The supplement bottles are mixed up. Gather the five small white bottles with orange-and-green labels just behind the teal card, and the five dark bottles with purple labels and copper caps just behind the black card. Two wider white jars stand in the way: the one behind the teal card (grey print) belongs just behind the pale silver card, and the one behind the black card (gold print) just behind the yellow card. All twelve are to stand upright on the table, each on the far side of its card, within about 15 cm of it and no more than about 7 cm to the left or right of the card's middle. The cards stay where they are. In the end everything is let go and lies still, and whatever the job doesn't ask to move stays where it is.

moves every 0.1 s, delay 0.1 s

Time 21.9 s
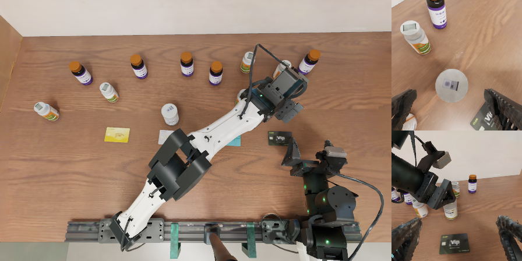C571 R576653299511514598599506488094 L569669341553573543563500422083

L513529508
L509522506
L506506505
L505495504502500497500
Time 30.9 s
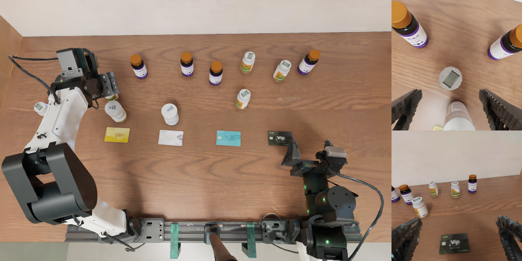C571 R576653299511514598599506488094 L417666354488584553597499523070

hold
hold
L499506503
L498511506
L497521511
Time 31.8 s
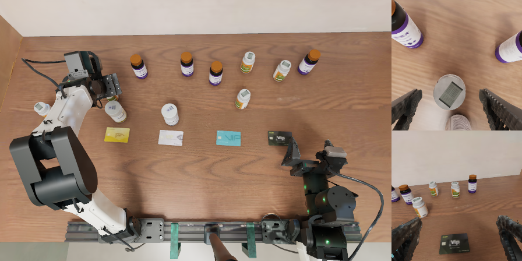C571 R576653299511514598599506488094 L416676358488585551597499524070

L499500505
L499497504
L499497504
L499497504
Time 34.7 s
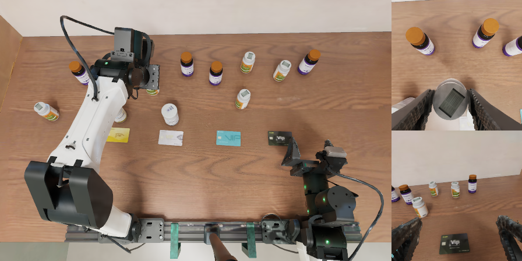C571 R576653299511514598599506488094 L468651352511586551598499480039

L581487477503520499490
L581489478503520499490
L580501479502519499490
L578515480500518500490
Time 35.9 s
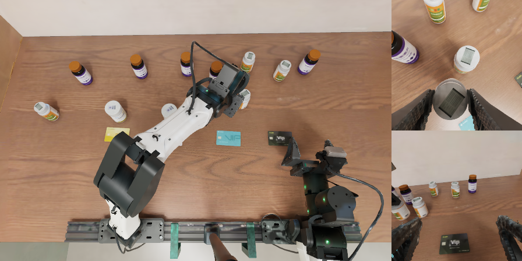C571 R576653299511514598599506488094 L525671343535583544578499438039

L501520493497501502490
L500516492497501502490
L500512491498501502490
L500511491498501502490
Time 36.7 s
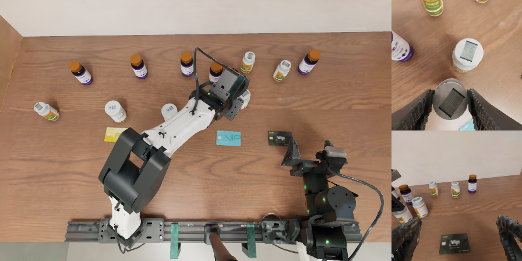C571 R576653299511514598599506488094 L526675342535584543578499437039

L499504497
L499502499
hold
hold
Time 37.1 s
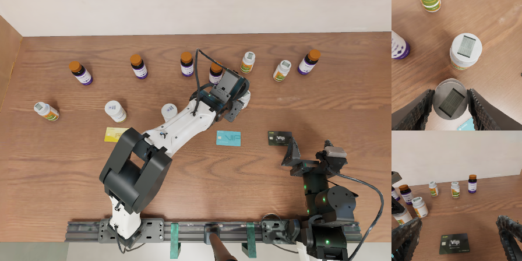C571 R576653299511514598599506488094 L526676341534584542578499437039

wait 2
L500500500500500500526
L500500500500500500526
L500500500500500500522
hold
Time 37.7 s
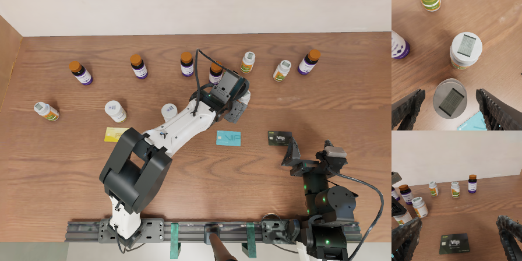C571 R576653299511514598599506488094 L526676341534584542578499437063

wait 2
R502500506499500500500 L500492500
R505500513497500500500 L500484500
R509504528491500501500 L492469499501498499500
R513504539488500501500 L489451501503497497500
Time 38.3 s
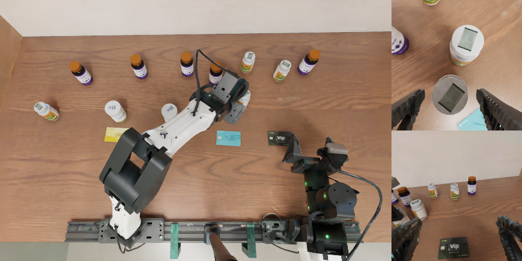C571 R578653303513516598599506486094 L524678338531587538578499437063

R517500555486500501486 L472435498507494494500
R521497565485500500486 L457424497511490491500
R523494572485500500483 L435434490512486491507
R524492573486500500489 L422452485510483493507
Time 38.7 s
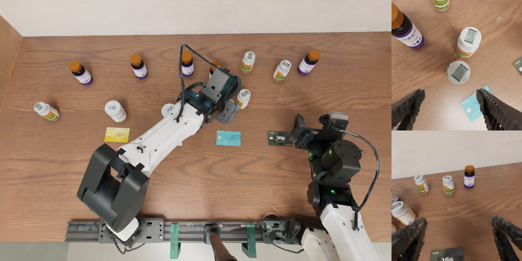C571 R584656323514538591598505482075 L513661334533583545581499442066

R525489574487500499495 L417471482510481494500
R526492574486501500500 L416479482511479493500
R527494575486501500500 L415484481512477494500
R528495575487501499500 L414487481512476494500
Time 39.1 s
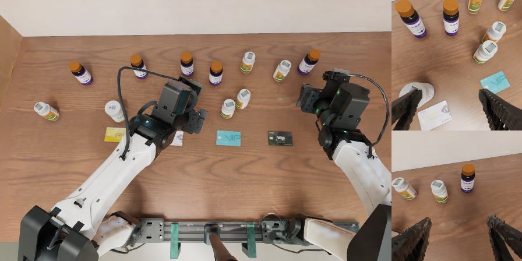C571 R591656348514557581598503481070 L485656325528576559591499458069

R528498572488502499500 L416489481513476495500
R528501569488502499500 L418490481514476496500
R525505558491502499500 L431491483513478497500
R523506549493502498500 L442492486512481498500
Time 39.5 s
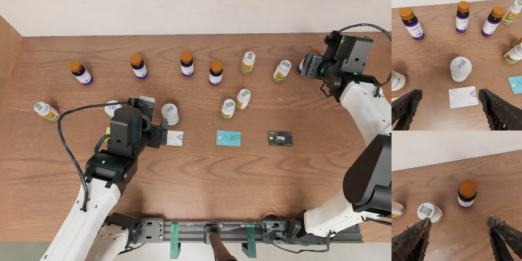C571 R598658371514570571598501480070 L459654317513566574599499484069

R517508532495502498500 L458494491509486499500
R513509522497501498500 L470495493507490500500
R509506511 L484495497504495500500
R508503506 L491494498503497500500
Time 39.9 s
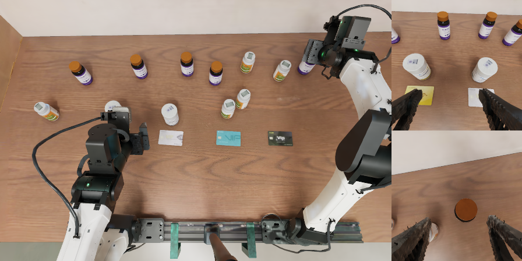C571 R600661380514573567598500479070 L448654314503561579600499496069

R506501503 L495494500503499500500
R506501502 L496494500
R506502502 L496494500
R506502502 L497494499
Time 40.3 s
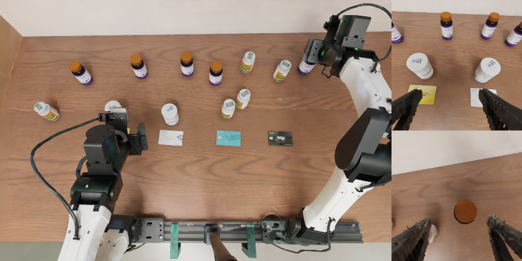C571 R601661380514573567598500479070 L447654314502561580600500497069

R505502502 L498495500
R503502501 L499498500
hold
hold
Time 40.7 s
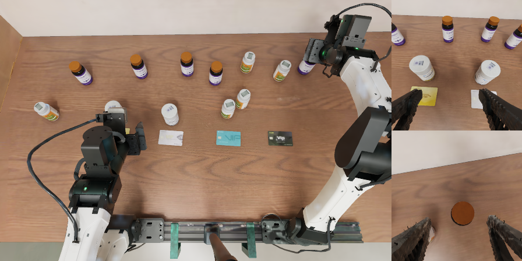C571 R602661380516573567598499479070 L447653314502559581600500497069

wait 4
R502506502
R504512505
R506522511
R507529515
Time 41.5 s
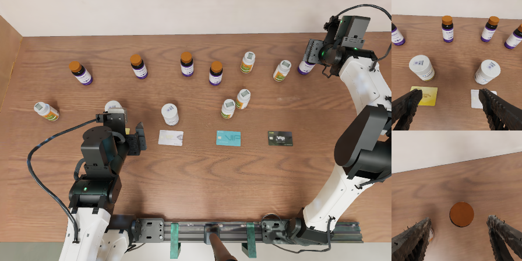C571 R603665382516573566598498478070 L447653314503559581600499497069

R505526514
R503520510
R501506507
R501497505
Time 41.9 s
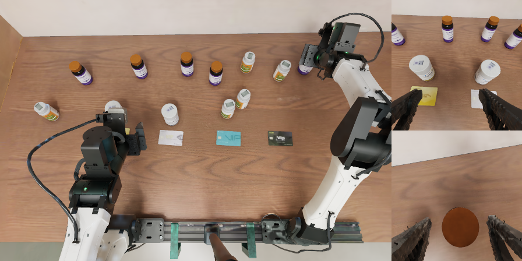C571 R604674385516575565598498478070 L447653314503559581600499497069

R500494504
R500495503
R500496503
R500497502
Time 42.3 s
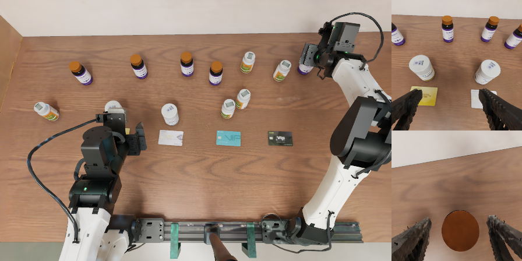C571 R604673385516574566598498478070 L447653314503559581600499497069

R500498501
hold
hold
hold
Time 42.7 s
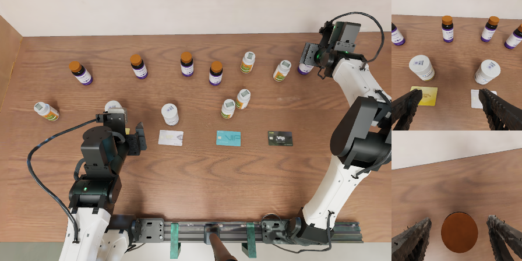C571 R605672386516573566598498478070 L447653314503559581600499497069

hold
R499500500500501500460
R499500500500501500460
R499500500500501500460
R499500500500500500461
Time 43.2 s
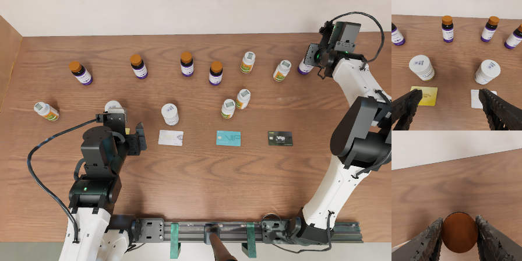C571 R605672386516573566598498478040 L447653314503559581600499497070

R498500500500500500461
R499500500500500500461
R499494502
R500488503
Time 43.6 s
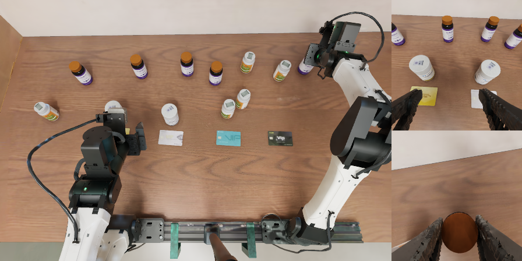C571 R605672386516573566598498478040 L447653314503559581600499497070

R496481494
R491476485502499500490
R480476462501498500490
R470470446503497500490
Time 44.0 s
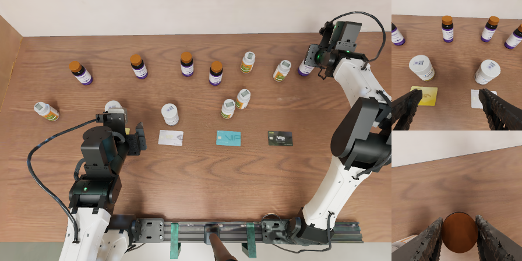C571 R604672381516575564598498478040 L447653314503559581600499497070

R461471436504495499490
R456478434504494499490
R459492438502494500490
R465501445501495500490
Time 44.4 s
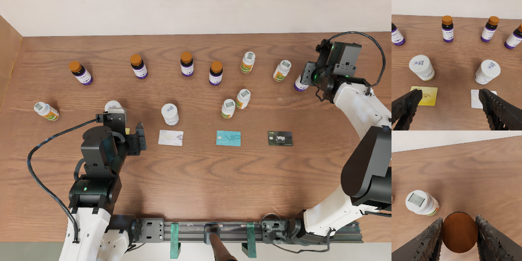C571 R592667359513573567598498483040 L447653314503559581600499497070

R476509460501497500490
R482512472
R490511486
R494509493
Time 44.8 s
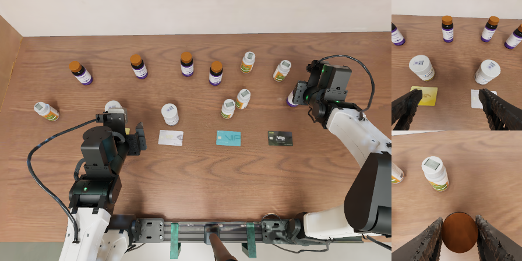C571 R587672349511574567599498486040 L447653314503559581600499497070

R496502498
R496502497
R496504495
R496504495
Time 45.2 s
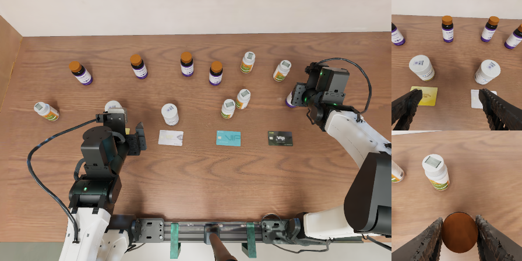C571 R587671350511572568599498486040 L447653314503559581600499497070

R496504495
R497502496
R498500497
R499500497
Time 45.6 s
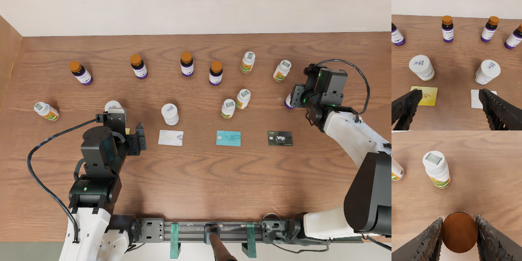C571 R586672349511572568599498486040 L447653314503559581600499497070

R498500497
R499500498
hold
hold
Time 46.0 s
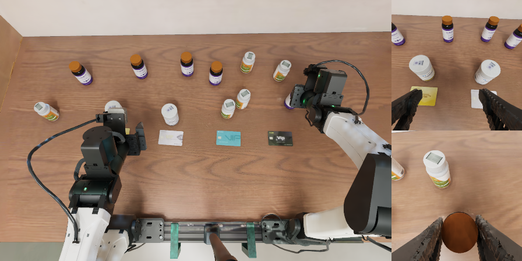C571 R586672349511572568599498486040 L447653314503559581600499497070

hold
R500500499500499500525
R500500499500499500525
R500500500500499500521
R500498501
R501498501
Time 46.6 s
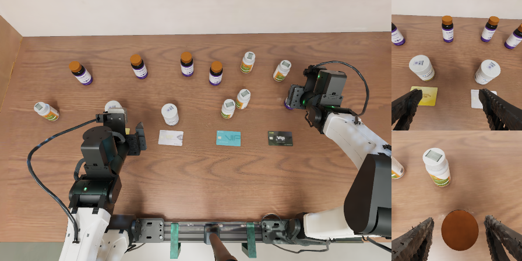C571 R586673348511573568599498486064 L447653314503559581600499497070

R501498501
R500492503
R500486505499500500500
R497476517498499500500
R495463533499498500500
R490466551498496500500
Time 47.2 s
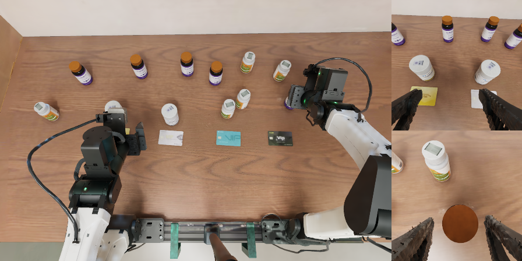C571 R585668349510577563599498487064 L447653314503559581600499497070

R487483558493495501500
R486502555491495501505
R487508551492496501505
R491510538495497501500
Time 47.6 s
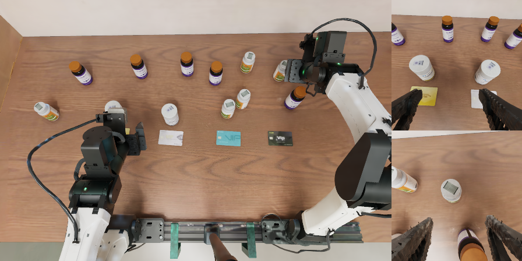C571 R580663365506583556600498492068 L447653314503559581600499497070

R494511529497498500500
R497511516
R497509511
R497508508
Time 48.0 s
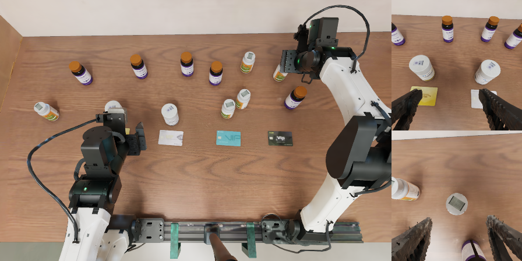C571 R579664370505584554600498493068 L447653314503559581600499497070

R498507508
R498507508
R498508507
R498508505
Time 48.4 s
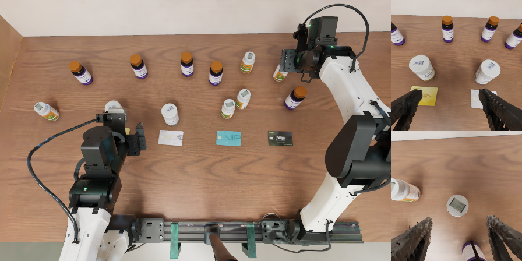C571 R579665371505584554600498494068 L447653314503559581600499497070

R499504503
R500500502
hold
hold
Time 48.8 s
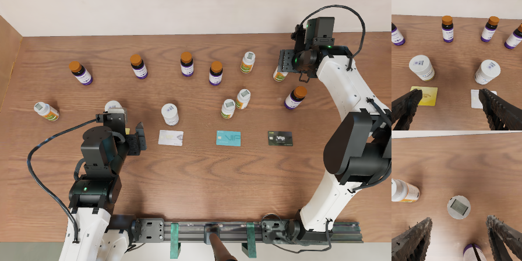C571 R578666372505584553600498494068 L447653314503559581600499497070

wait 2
R500505503
R500511507
R500521512
R500529516
R500526514
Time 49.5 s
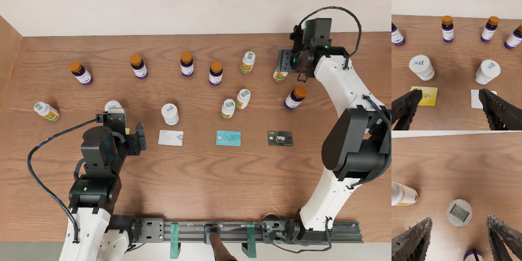C571 R579671375505584553600498494068 L447653314503559581600499497070

R500519511
R500507507
R500500506
R500498504
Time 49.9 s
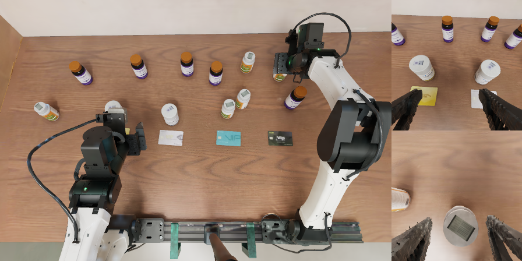C571 R579677377505585552600498494068 L447653314503559581600499497070

R500499503
hold
hold
hold
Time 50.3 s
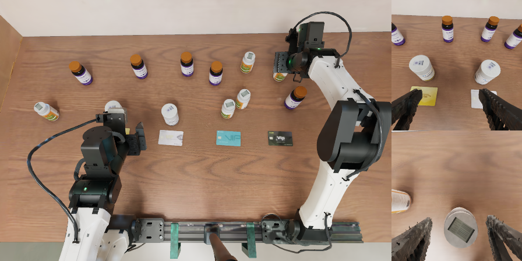C571 R578676378505585553600498494068 L447653314503559581600499497070

hold
hold
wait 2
R500500500500500501460
R500500500500500501460
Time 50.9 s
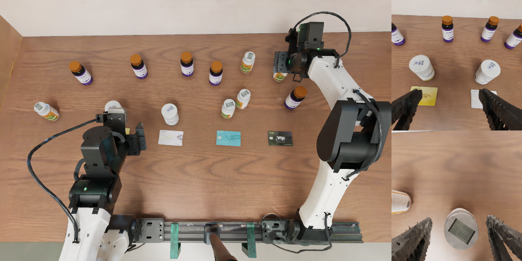C571 R578676378505584553600498494047 L447653314503559581600499497070

R500500500500499500460
R500500499500499500463
R500500499500500500463
R500500499500500500463
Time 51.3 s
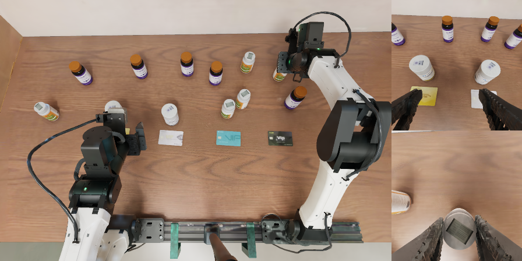C571 R578676378505584553600498494038 L447653314503559581600499497070

R501494502
R501488504
R498473503500499500490
R495460501501498500490
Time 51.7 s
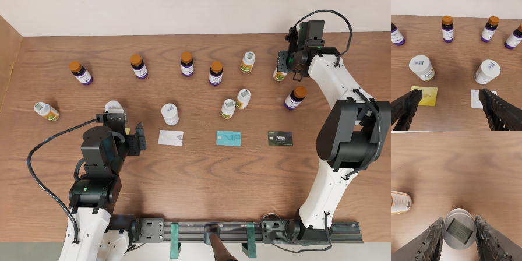C571 R578674378505585552600498494038 L447653314503559581600499497070

R482448496502494500490
R470439491503490500490
R452433484505483500490
R440423482508479501490
